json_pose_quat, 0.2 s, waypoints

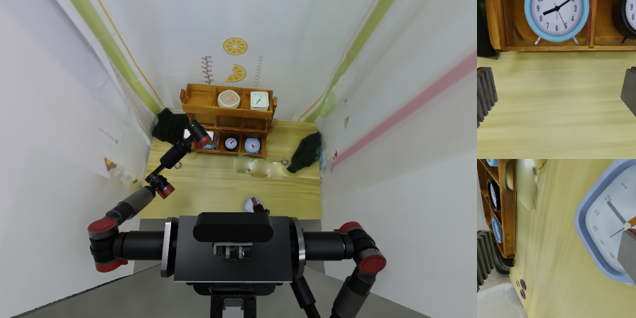R 174 -98 102, 77 25 -59, -56 -17 -81, 69. L 474 160 184, 16 -2 -99, -9 -100 0, 70. Camera 28 -3 1267, 32 -1 -95, 0 -100 1
{"right": {"position": [0.174, -0.098, 0.102], "rotation": [0.367, -0.718, 0.528, -0.267], "gripper": 0.069}, "left": {"position": [0.474, 0.160, 0.184], "rotation": [0.004, 0.996, -0.045, 0.079], "gripper": 0.070}}

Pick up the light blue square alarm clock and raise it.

{"right": {"position": [0.184, -0.096, 0.099], "rotation": [0.372, -0.717, 0.525, -0.269], "gripper": 0.070}, "left": {"position": [0.473, 0.160, 0.184]}}
